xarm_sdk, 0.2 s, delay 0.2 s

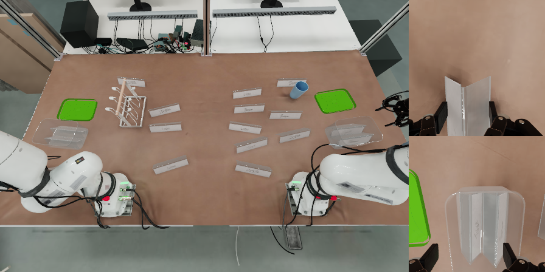R 321 -900 182, -4 19 -98, -99 -14 1, 88. L 66 969 9, 0 0 -100, 98 22 1, 60. Camera -53 22 936, 35 1 -94, -1 -100 -1
right.set_servo_cartesian([321.3, -899.7, 182.2, 179.4, 11.4, -82.2])
right.set_gripper_position(843)
left.set_servo_cartesian([65.6, 968.9, 9.1, 179.7, -0.2, 102.5])
left.set_gripper_position(577)

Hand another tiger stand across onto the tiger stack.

right.set_servo_cartesian([321.4, -901.0, 182.3, 179.5, 11.2, -82.3])
right.set_gripper_position(850)
left.set_servo_cartesian([63.8, 967.9, 10.2, 180.3, 0.0, 102.6])
left.set_gripper_position(187)
